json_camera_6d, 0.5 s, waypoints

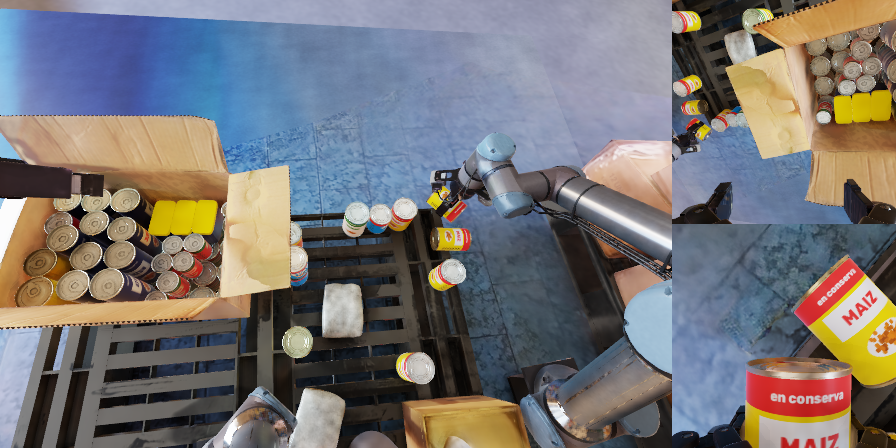R 355 -58 1009, -8 39 91, -70 63 -34, 73. L -293 -46 346, 31 -4 95, -95 -11 30, 88. Camera 1102, 7 -39 -92
{"right": {"position": [0.355, -0.058, 1.009], "rotation": [0.708, 0.670, -0.223, -0.701, 0.629, -0.336], "gripper": 0.073}, "left": {"position": [-0.293, -0.046, 0.346], "rotation": [-0.097, 0.993, 0.074, -0.946, -0.115, 0.302], "gripper": 0.088}}

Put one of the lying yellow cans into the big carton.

{"right": {"position": [0.247, -0.075, 0.863], "rotation": [0.770, 0.639, 0.005, -0.578, 0.700, -0.420], "gripper": 0.033}, "left": {"position": [-0.248, -0.060, 0.482], "rotation": [-0.306, 0.942, 0.136, -0.646, -0.311, 0.697], "gripper": 0.088}}
